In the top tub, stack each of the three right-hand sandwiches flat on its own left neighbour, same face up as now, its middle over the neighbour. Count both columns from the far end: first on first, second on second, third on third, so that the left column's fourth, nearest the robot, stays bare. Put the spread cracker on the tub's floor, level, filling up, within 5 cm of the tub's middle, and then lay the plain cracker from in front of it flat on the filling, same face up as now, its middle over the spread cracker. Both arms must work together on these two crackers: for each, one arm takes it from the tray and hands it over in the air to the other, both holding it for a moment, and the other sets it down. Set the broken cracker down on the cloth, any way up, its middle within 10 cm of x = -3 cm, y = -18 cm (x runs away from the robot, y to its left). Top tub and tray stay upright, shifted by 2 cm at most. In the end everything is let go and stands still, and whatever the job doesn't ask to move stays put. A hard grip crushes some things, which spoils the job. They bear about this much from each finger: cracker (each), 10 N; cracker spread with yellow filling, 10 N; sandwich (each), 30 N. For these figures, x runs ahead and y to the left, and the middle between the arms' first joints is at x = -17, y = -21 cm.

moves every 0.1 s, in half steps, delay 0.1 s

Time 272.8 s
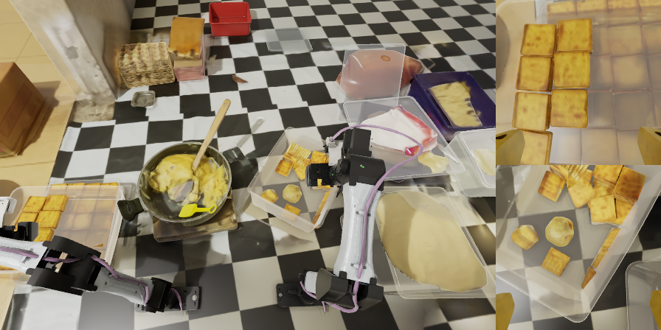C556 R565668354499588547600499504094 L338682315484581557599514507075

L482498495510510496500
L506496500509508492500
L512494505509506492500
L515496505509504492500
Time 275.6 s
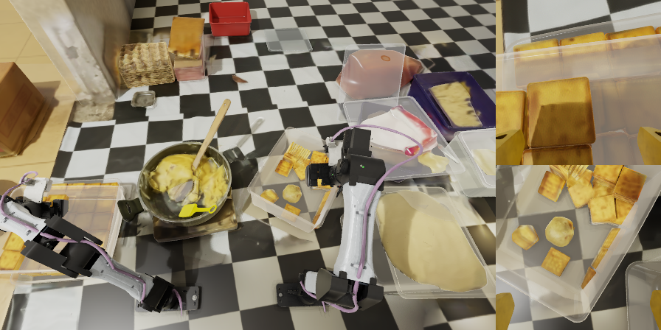C556 R565668354499588547600499504094 L338706349490577563599513499075

L473540508497490508500
L477528502495492507500
L480514499495492507500
L485508498497492506500
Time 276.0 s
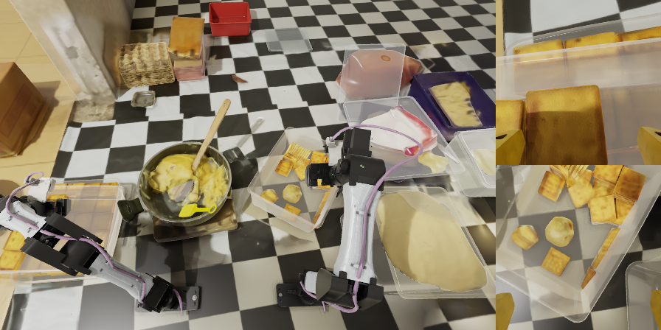C556 R565668354499588547600499504094 L336711350489577563599514501075

L486506496497492506500
L486508496497494506500
L489508497497494506500
L492506497496494504500
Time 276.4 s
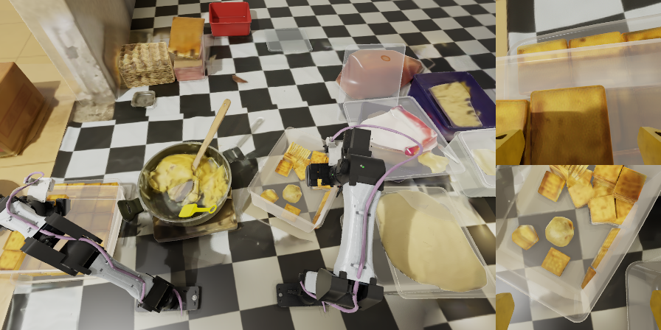C556 R565668354499588547600499504094 L335711350487577563599515502075

L494504497
L496498498
L499496501
L501496501
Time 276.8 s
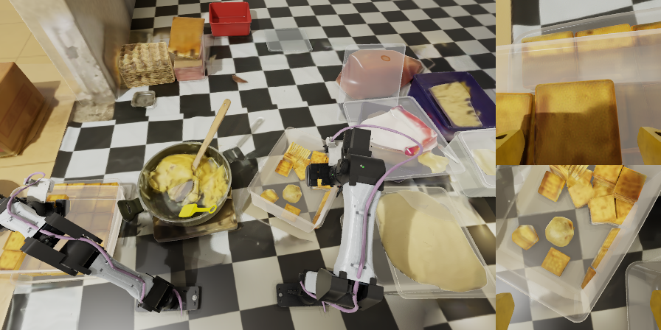C556 R565668354499588547600499504094 L333712349484578561599517504075

L503496503
L503496503
L501496501
L503496500
L501496499
L501496499
L501496499
L501496499
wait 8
L501500504
L501504507
L500508508503500500500
L500510508
L498510510
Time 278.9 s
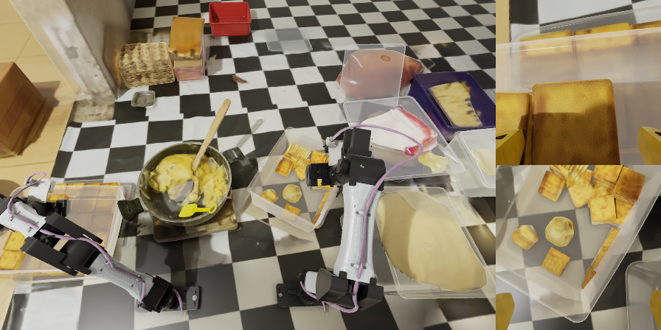C556 R565668354499588547600499504094 L334713349485578561599516504075

L495508510
L495508510
L497508508
L497510508
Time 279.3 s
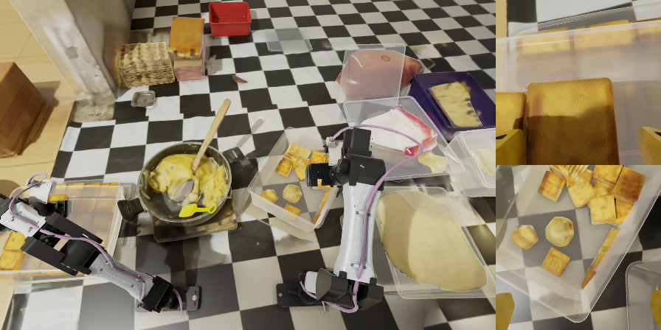C556 R565668354499588547600499504094 L334714349485578561599516504075

L497510508
L495508510
L497510508
L497512508
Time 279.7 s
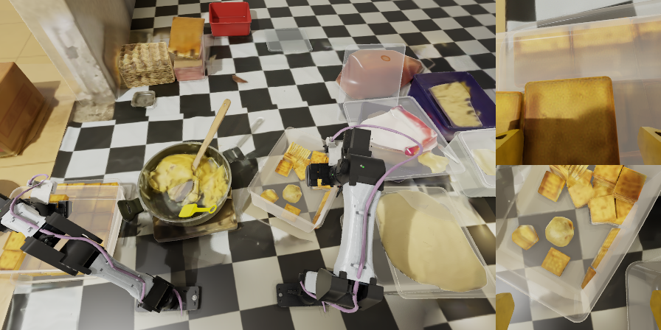C556 R565668354499588547600499504094 L334715349484578561599516504075

L497512508
L497510508
L500500500
L500500500500500500500
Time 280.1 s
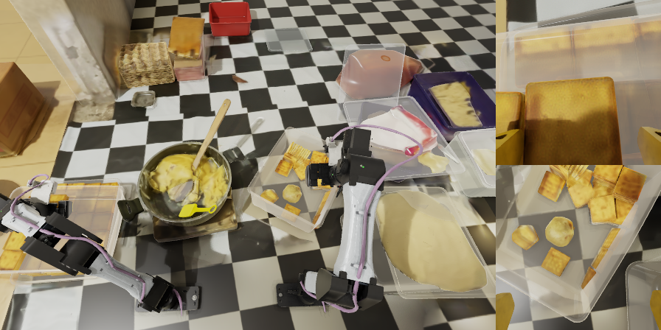C556 R565668354499588547600499504094 L334715350484577561598517504075

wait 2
L503502500
hold
L508504500502500496500
L514506501500500494500
L517508501500500492500
L520508501500498492500
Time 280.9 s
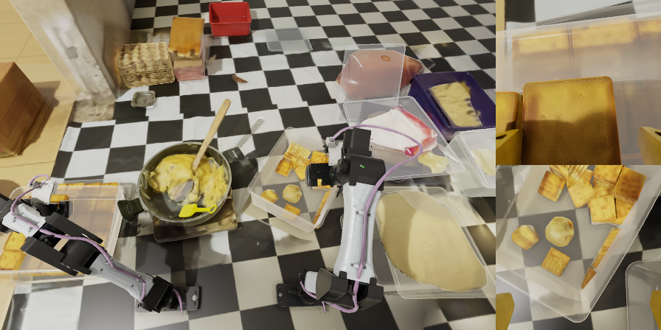C556 R565668354499588547600499504094 L334716350485577561599516504075

L520508501500498492500
L521508503500498492500
L515504502499500493500
L510500502
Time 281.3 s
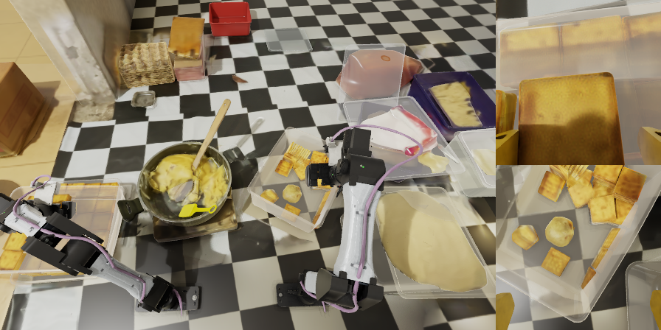C556 R565668354499588547600499504094 L337717350487578561599514504075

L508500500
L507498502
L504498502
L504498502
L504498502
L504498502
L503498503
L501496501
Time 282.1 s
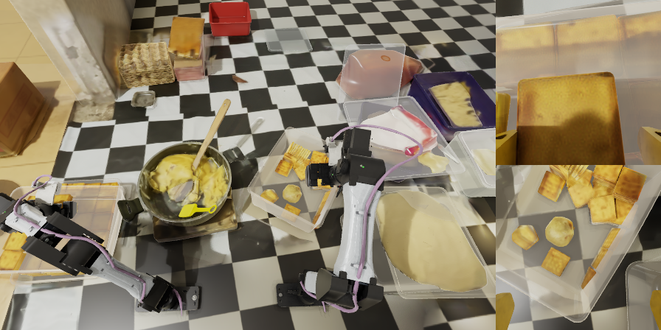C556 R565668354499588547600499504094 L338717350488578561599512504075

hold
hold
hold
hold
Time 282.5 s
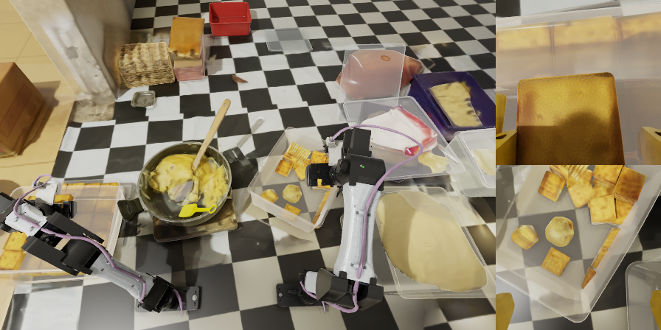C556 R565668354499588547600499504094 L338717350489579561599511504075

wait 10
L497498500501498501481
L497498500501498501481
L497500500501500501490
hold
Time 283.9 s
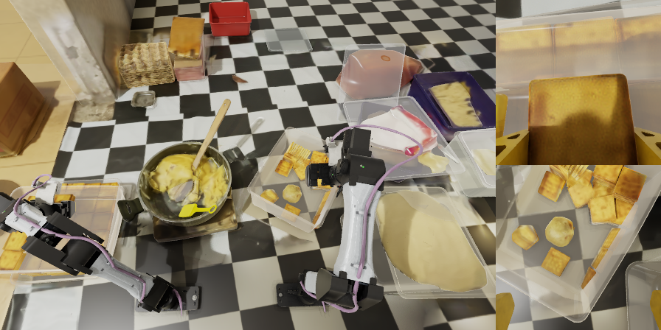C556 R565668354499588547600499504094 L338717350488578561599511504060

hold
hold
L501500501501500501506
hold
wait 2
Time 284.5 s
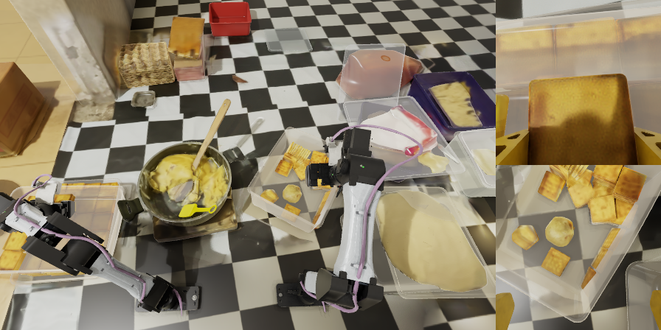C556 R565668354499588547600499504094 L338717350488578561599512504060

L501486499
L501474499
L499458499
L496440501
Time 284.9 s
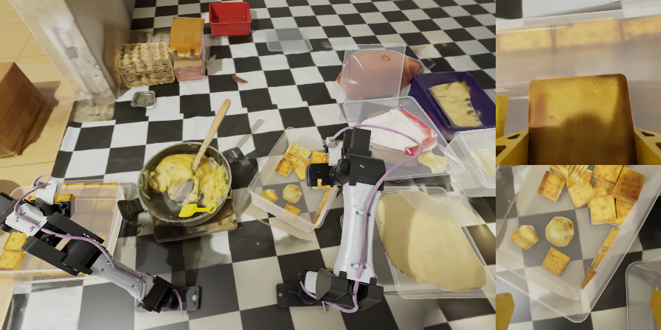C556 R565668354499588547600499504094 L338717350488578561599511504060

L480436499503502506500
L472444496502506509500
L459466491504508513500
L444484489503510516500
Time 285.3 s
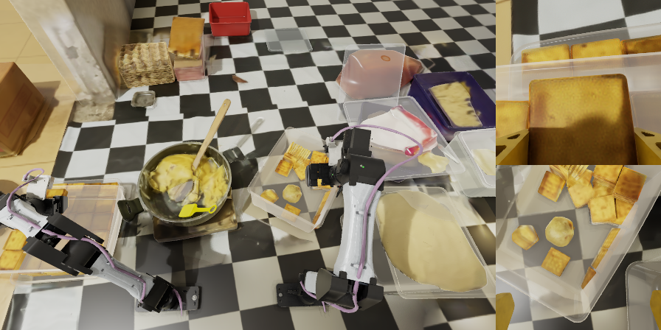C556 R565668354499588547600499504094 L334705351484575564598518503060

L436506485502512514500
L431522487501514513500
L441532491500512508500
L451532493500510506500
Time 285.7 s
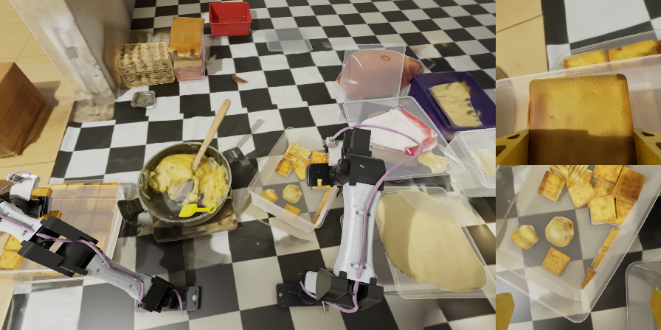C556 R565668354499588547600499504094 L323703349479572566596527500060

L465532497499508501500
L473532500499506499500
L483534499
L490536498
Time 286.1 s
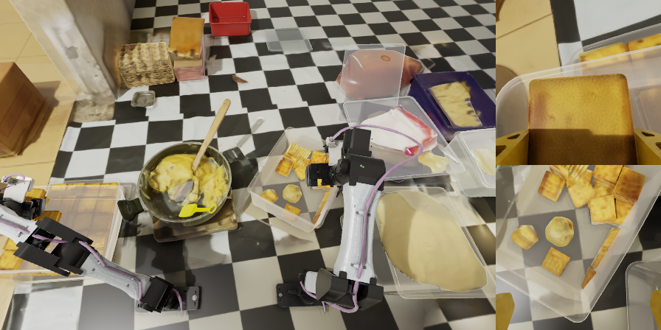C556 R565668354499588547600499504094 L319704349479571567595530498060

L494534497
L493530495
L493530495
L493530495
L493532495
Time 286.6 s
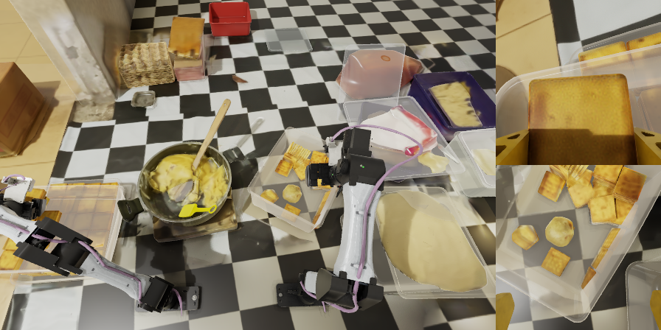C556 R565668354499588547600499504094 L319705349479571567595530498060

L494528497
L496516498
hold
L499496501
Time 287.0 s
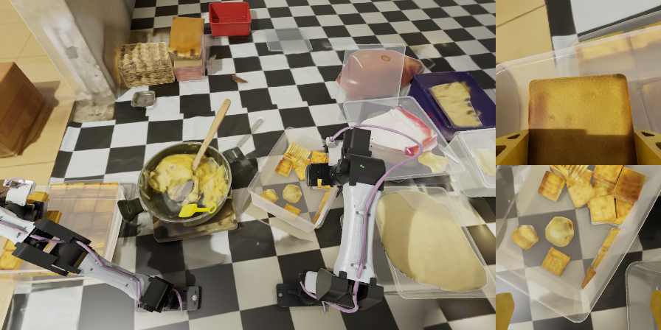C556 R565668354499588547600499504094 L318708348481572567596528497060

hold
hold
hold
hold
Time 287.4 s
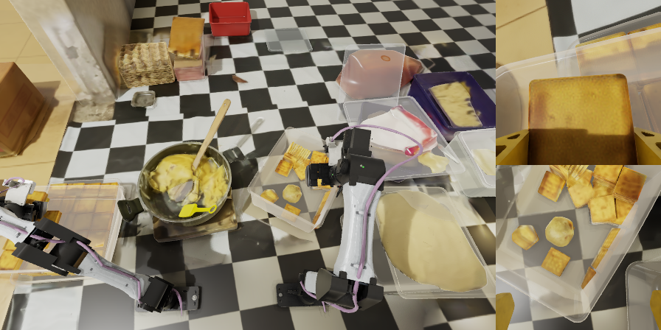C556 R565668354499588547600499504094 L318708348481572567596528497060

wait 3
L501500501
L503500500
L503500500500500500514
L506500500500500500506
L506500500
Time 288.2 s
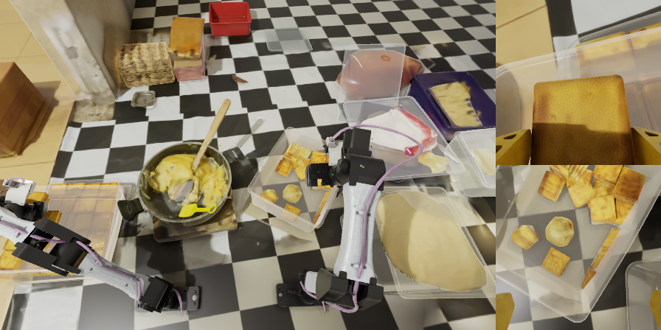C556 R565668354499588547600499504094 L318708348481572567596528497070

L506500500
L507486499
L508472500
L516456494497498500508
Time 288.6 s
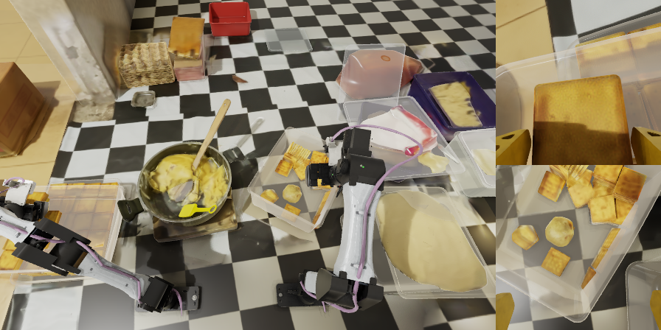C556 R565668354499588547600499504094 L318708348482572567596527497067

L522442488497498500508
L543446467492492494505
L562446447488488489500
L574452433484484488500
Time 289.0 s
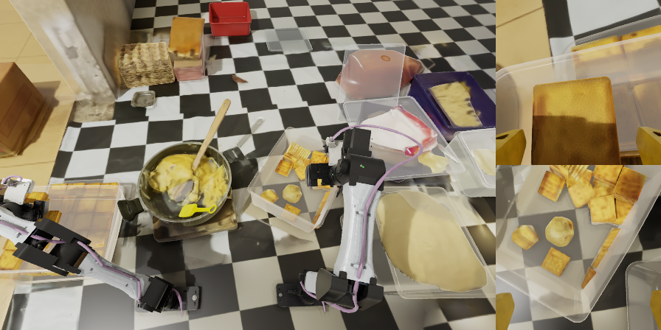C556 R565668354499588547600499504094 L322705347484574565597524497074

L575464425481482488500
L557496432481482488500
L544522444484484488500
L527544462488486492500
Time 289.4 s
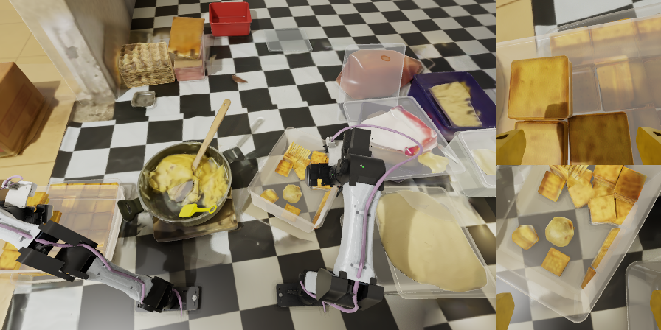C556 R565668354499588547600499504094 L332702339485579560598518501074

L514550474490488498500
L502536482493490504500
L492516485495490510500
L491498490497492511500
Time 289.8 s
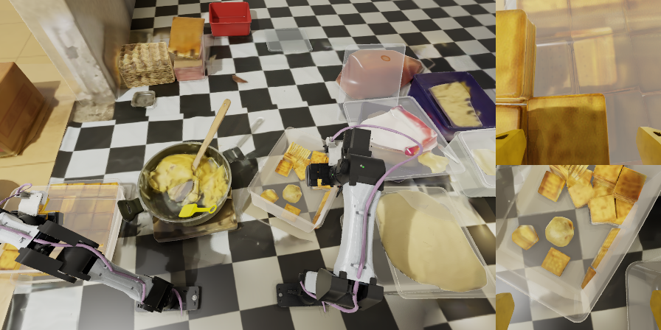C556 R565668354499588547600499504094 L335712336489581557599512503074

L493492490498494510500
L496484490498494510500
L498484489497494508500
L501484489497494506500
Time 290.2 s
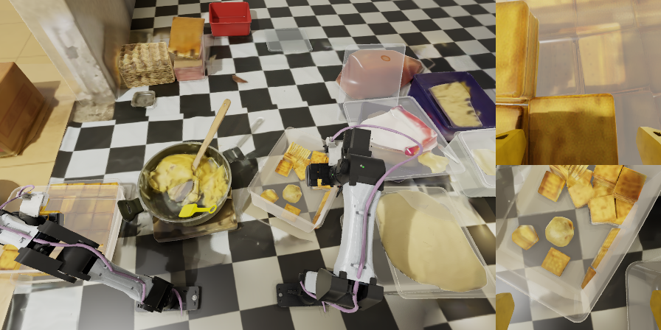C556 R565668354499588547600499504094 L334714336487581557599514504074

L501480489497494506500
L502480487497494506500
L501482489497496506500
L500490492
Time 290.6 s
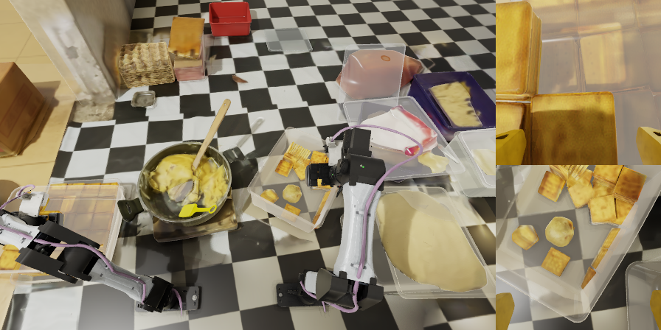C556 R565668354499588547600499504094 L334711336484581556599516505074

L499500496
L500506497
L500506497
L500504500
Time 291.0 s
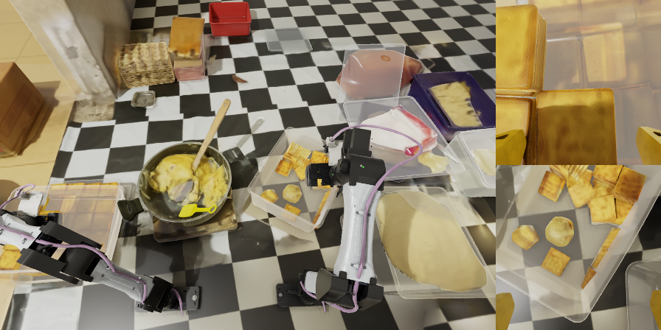C556 R565668354499588547600499504094 L334711335483581556598517506074

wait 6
L500508500
L499512499
L497516497
L496518498
L494518500
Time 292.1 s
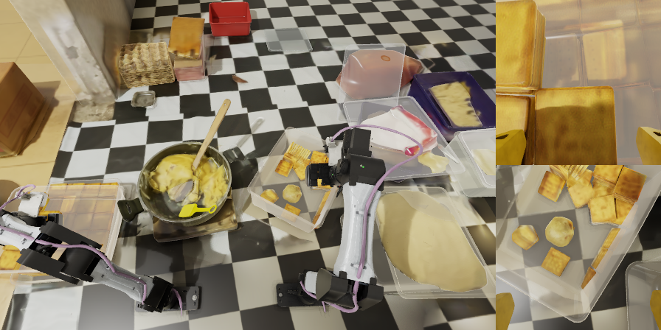C556 R565668354499588547600499504094 L334711335483581555598517506074

L494520500
L494520500
L497522500
L497522500
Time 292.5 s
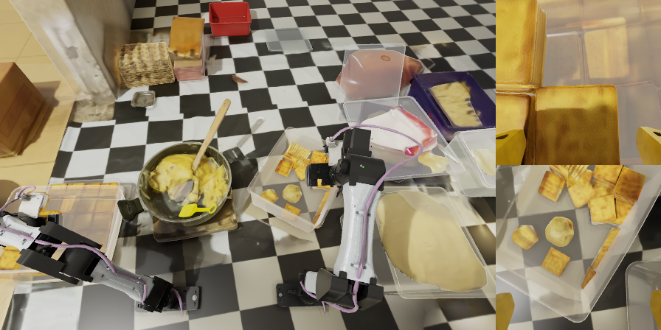C556 R565668354499588547600499504094 L333712335482581556598518506074

L497522500
L497522500
L497522500
L499524501
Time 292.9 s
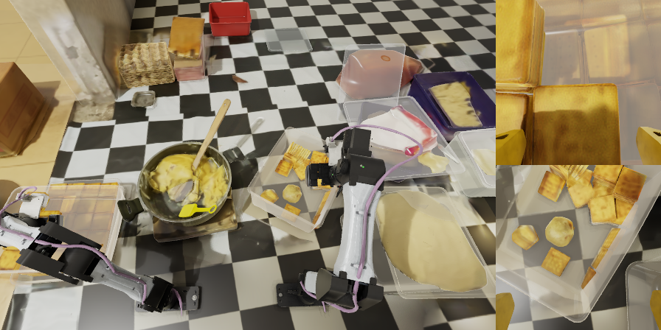C556 R565668354499588547600499504094 L333713334482581556598518506074

L499524501
L499522501
L499520501
L497518503
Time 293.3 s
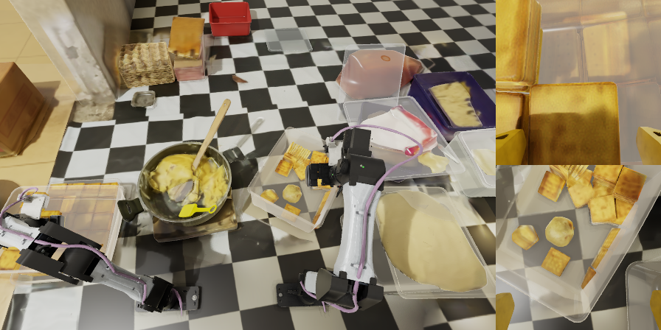C556 R565668354499588547600499504094 L333714334482581556598518506074

L499518501
L499516501
L500514500
L500508500
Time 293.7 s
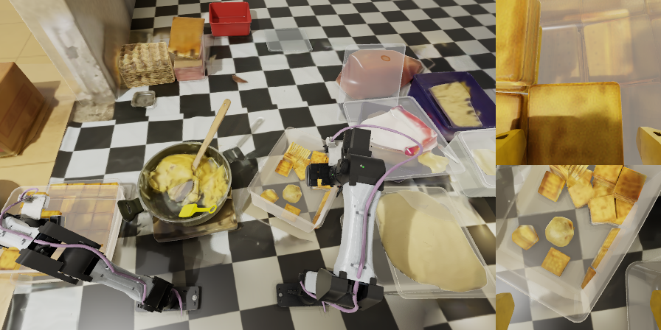C556 R565668354499588547600499504094 L333716335483581555598517506074

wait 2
L503502500
L504502502500500497500
L508502500502500496500
L514504501502500493500
L520504501502500490500
L525504501502500490500
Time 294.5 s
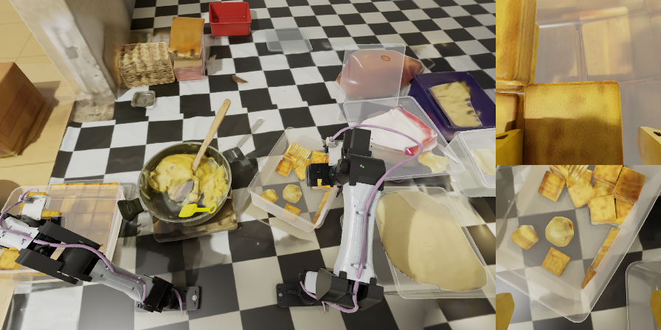C556 R565668354499588547600499504094 L333716335483581556598517506074

L525504501501500489500
L527504500501500489500
L524502500499498490500
L524502500499498490500
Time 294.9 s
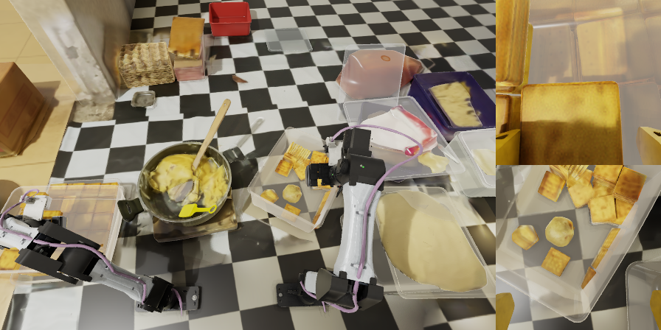C556 R565668354499588547600499504094 L334717335485581557599515505074

L521500500499498493500
L520500498499498493500
L520500498499498493500
L520500498498498491500
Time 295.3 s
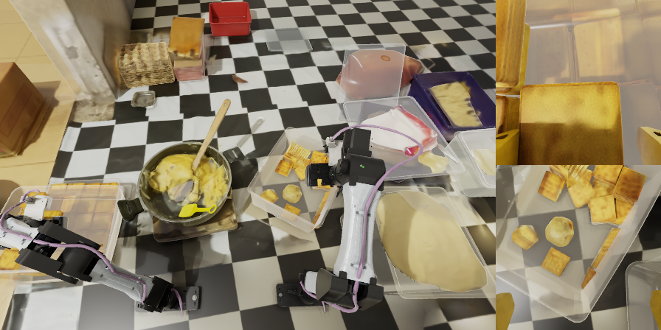C556 R565668354499588547600499504094 L335717335485581557599515505074

L517498498497498494500
L511496498
L506494497
L501490499
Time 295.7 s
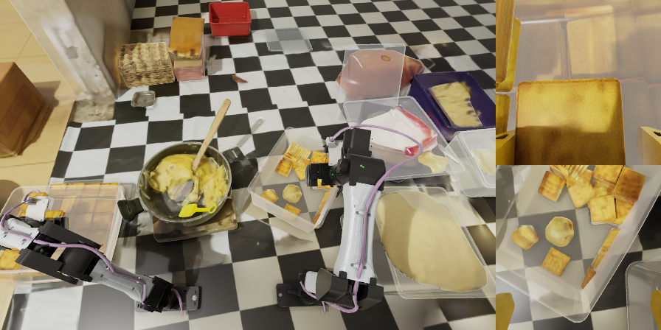C556 R565668354499588547600499504094 L337718334488582556599511506074

L497488500
L493486501
L493486501501500507500
L493486501501500507500
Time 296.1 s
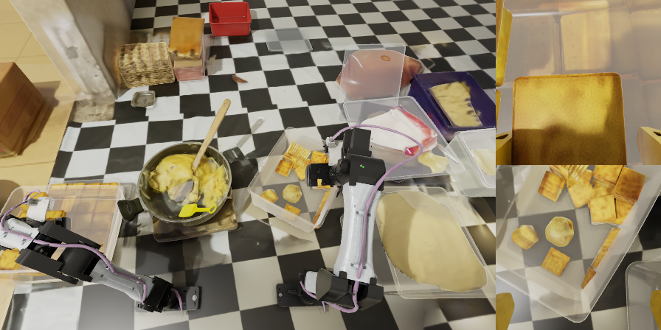C556 R565668354499588547600499504094 L338718334489583555599509507074

L494488503
L494492503
L494498503
L494500503
